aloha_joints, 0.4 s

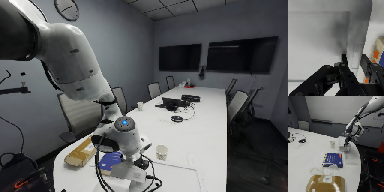R joints -57 37 26 -133 30 179 -89, 477 -258 133, 32 11 -94, -34 94 -1, 29. Camera 105 -544 649, 81 52 -26, 54 -84 -1
[-0.993, 0.646, 0.458, -2.318, 0.527, 3.125, -1.546, 0.33]

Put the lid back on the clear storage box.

[-0.993, 0.655, 0.460, -2.308, 0.528, 3.118, -1.544, 0.00]
